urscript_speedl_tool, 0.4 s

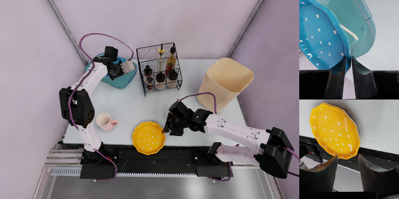R 74 750 245, -43 88 21, 87 47 -15, 42. L -228 688 589, 13 85 50, 36 43 -83, 11. Camera 849, -2 86 51, 100 3 0

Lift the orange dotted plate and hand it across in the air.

speedl(in_tool([-0.052, 0.056, 0.016, 0.00, 0.00, -0.02]), a=5) # right
rq_move(130) # right
speedl(in_tool([0.009, -0.128, 0.055, 0.14, -0.19, -0.40]), a=5) # left
rq_move(255) # left
